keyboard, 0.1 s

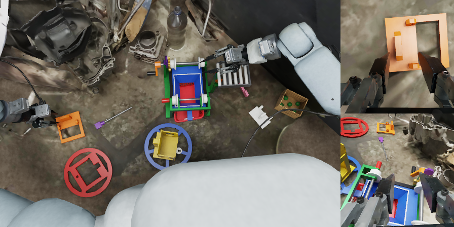R 116 884 361, -84 54 -5, -23 -27 93, 34. L -469 1106 225, 38 92 9, 24 -1 -97, 37. Camera 1194, 0 98 22, 100 0 0

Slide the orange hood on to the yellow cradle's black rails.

L> a3 w1 q1 x1
